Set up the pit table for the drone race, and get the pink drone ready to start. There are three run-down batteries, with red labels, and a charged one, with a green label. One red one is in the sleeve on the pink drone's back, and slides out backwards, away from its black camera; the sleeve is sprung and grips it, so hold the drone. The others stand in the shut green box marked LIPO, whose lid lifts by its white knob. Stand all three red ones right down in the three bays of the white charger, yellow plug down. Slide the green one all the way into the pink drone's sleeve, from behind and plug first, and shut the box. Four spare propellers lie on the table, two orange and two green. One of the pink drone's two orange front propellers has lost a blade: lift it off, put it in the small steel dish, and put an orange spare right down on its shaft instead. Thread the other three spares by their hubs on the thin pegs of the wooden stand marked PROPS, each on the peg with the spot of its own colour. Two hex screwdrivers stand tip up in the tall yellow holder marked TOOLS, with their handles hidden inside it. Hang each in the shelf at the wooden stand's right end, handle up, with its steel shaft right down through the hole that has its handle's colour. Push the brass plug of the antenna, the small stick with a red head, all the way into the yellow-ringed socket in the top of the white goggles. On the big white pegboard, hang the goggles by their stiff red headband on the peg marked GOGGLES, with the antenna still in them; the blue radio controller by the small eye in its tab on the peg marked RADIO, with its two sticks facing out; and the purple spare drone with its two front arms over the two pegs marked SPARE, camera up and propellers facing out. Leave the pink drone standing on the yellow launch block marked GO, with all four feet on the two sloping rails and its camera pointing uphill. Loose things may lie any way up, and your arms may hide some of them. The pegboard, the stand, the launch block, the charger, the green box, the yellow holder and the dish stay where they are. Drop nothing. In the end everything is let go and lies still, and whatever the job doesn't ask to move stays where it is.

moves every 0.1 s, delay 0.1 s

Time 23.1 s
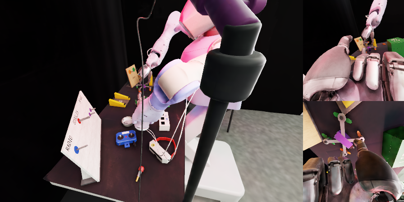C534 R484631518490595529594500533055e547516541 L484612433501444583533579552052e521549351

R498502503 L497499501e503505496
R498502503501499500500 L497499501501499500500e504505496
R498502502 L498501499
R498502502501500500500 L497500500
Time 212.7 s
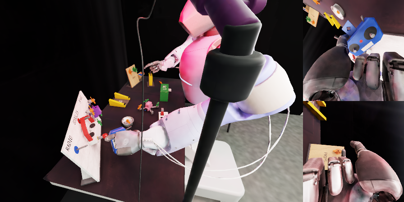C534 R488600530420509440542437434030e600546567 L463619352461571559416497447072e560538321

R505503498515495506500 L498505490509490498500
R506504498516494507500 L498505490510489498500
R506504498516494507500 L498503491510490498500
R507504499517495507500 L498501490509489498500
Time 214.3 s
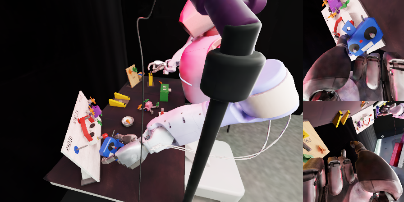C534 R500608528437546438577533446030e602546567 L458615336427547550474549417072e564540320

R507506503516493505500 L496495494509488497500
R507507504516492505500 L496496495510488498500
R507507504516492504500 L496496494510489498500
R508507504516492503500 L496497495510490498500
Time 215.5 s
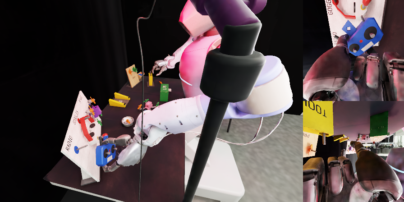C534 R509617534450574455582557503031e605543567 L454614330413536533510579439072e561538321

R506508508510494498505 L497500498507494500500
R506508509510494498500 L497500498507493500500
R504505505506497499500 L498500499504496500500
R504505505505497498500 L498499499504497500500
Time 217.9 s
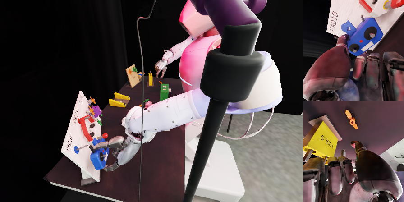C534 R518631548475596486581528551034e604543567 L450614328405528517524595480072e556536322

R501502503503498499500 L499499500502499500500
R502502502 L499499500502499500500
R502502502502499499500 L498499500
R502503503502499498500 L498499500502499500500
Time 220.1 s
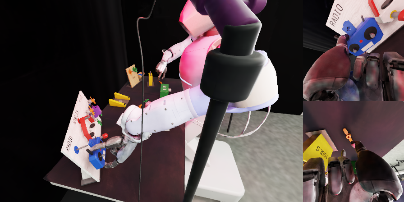C534 R523637555485599505575508566034e603544567 L448613328404525509525597500072e554536323

R501502503502499498500 L499500501502499500500
R501502503503499499500 L499499501
R501502502503499499500 L499499500502498500500
R502502502502499499500 L499500500
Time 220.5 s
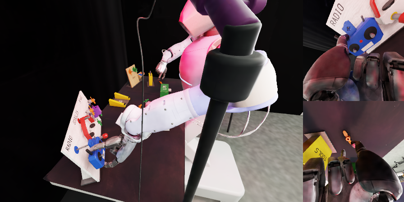C534 R523638556487599508574504568034e602544567 L448613328404525508526597503072e554536323

R502502502502499499500 L499500500502499500500
R501502503502499499500 L499499500502499500500
R501503503502499499500 L499499500502498500500
R501503503503498499500 L499500500502498500500
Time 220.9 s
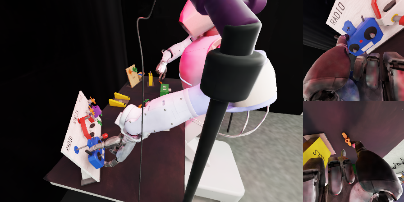C534 R524639557487599510572502569034e602544567 L447613328403525506526596506072e554535323

R502502502
hold
hold
hold
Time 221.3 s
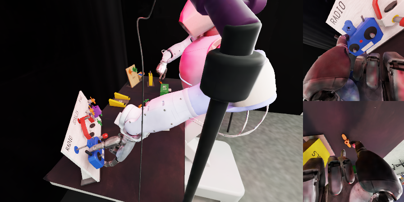C534 R524640557488599512571500570034e602545567 L447613328403525506525596507072e553535323

hold
L498500499
L497500499500499501500
L496500499
L498500499
L498500500
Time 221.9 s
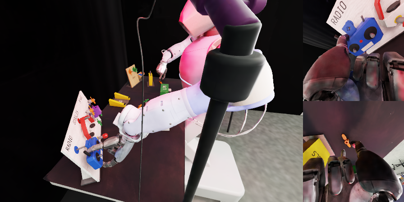C534 R524640558488599512571500570034e602545567 L446613328403524505525597507072e552535324

L498501500
L497501499
L497501499
L497501499
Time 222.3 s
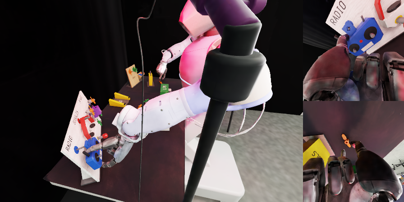C534 R524640558488599512571500570034e602545567 L445613328403524505525597508072e551535324

L496501499
L498500499
hold
hold
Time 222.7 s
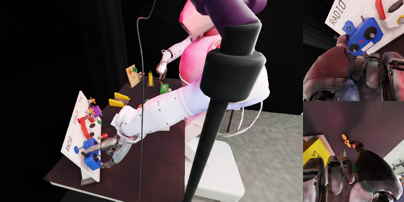C534 R524640558488599512571500570034e602545567 L444613327403524505525597508072e549535325

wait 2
L498500499
L497501499
L496501499
L496501499
L497501499
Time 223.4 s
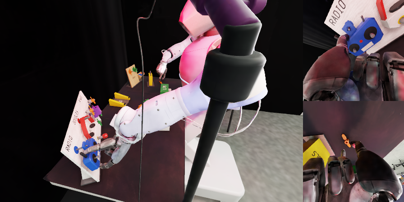C534 R524640558488599512571500570034e602545567 L443614327403524505525597507072e548535325

L497501499
L496501499
L496500499
L496500499
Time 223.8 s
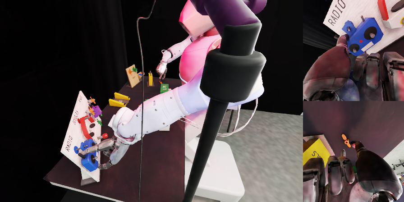C534 R524640558488599512571500570034e602545567 L441614326403524505525597508072e546534326

L497501499
L497501499
L496501499
L496501499
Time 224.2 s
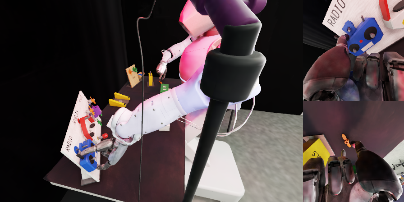C534 R524640558488599512571500570034e602545567 L440615326403524505525597508072e545534327

L496501499
L497500499
hold
hold
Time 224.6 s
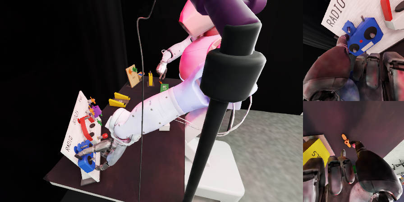C534 R524640558488599512571500570034e602545567 L439615326403524505525597508072e544534328

hold
hold
L499500500500500501514
L499500500500500501507
L500500499500500500513
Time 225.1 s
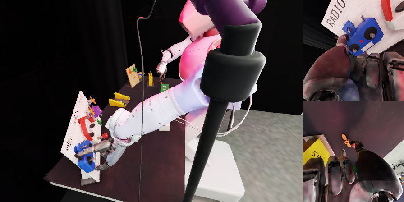C534 R524640558488599512571500570034e602545567 L438615326403524505524597508076e544534328

L501500500500500500511
L501501501500500500507
hold
hold
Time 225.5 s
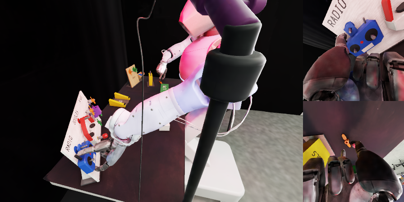C534 R524640558488599512571500570034e602545567 L439615326403524505524597507085e544534328

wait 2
R499506500
R499512500
R499512499
R499511500
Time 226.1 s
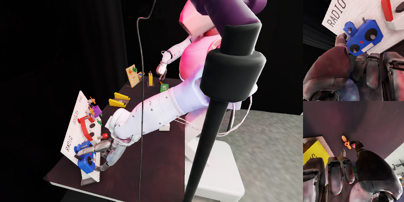C534 R524644558488599512572500570034e600546567 L439615326403524505524597508085e544534328

R499512501
R499508500
R499504499
R500503500
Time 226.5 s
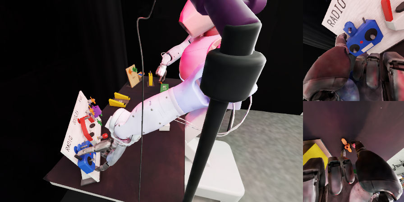C534 R524647558488599512572500570034e598548567 L439615326403524505524597508085e544534328

R500504500500500500478
R500505499500500500478
R500503499500500500486
hold
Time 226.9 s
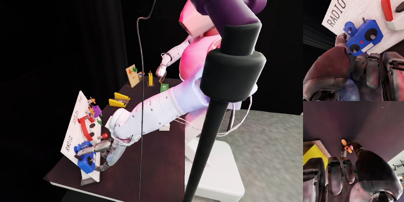C534 R523648558488598512572500570014e598548567 L439615326403524505524597508085e544534328

hold
hold
hold
R500491500
R500481500
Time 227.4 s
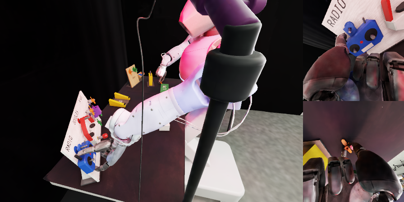C534 R524646558488599512572500570014e599547567 L439615326403524505524597508085e544534328

R500477501
R500477500
R500486500
R500496500
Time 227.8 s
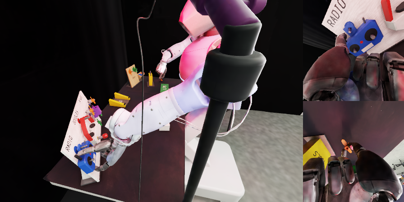C534 R524638558488598513572500569014e602544567 L439615326403524505524597508086e544534328

hold
hold
hold
R498498495501501500500 L505498500
R497496490502501499500 L511497501
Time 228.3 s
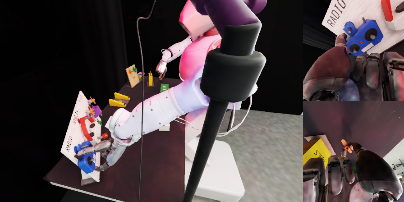C534 R524638557488598513572499569014e602544567 L439615326403524505524597508086e545535327

R496495490502501500500 L514496500
R495495490502501500500 L514496500
R497496492502501500500 L510497499
R496495491502501500500 L509498503499503501500
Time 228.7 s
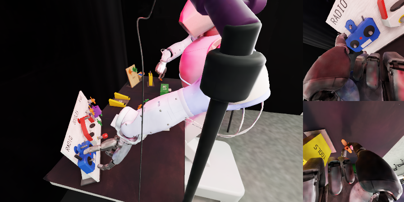C534 R522636553489598516573497568014e603544567 L445613326403524505524597508086e551535324

R496495489503502499500 L510499507498506502500
R495494488503502500500 L510499507498506502500
R495494488503501500500 L510498507498506502500
R497497494 L506499504499504501500
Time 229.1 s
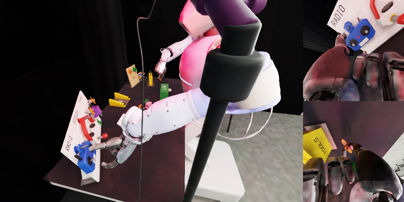C534 R520634547491597521575493566014e602544567 L449612329403521514521598502086e557537322

R497497493501501500500 L503500505499504502500
R496495490502502500500 L502500508498507503500
R495494488502501500500 L504501509498508503500
R495495488502501500500 L504501509498508503500
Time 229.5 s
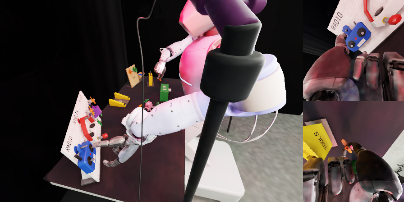C534 R519632544491597523576491565014e602544567 L450612332404518521517598497086e559537321

R497497493 L502500505499505501500
R497497493502501500500 L502500506498505501495
R496496489 L503500508497507503495
R495495487502501500500 L504501509498508503500
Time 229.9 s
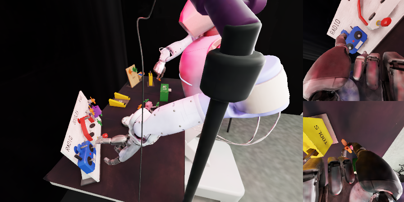C534 R518631540492596525577490563014e600544567 L451612335406515530513599493084e560538321

R496495488503501499500 L504501509498508503500
R497496493 L502501505499504501500
R497497493 L503501505499504501500
R497497489501501500500 L504501508497507503500
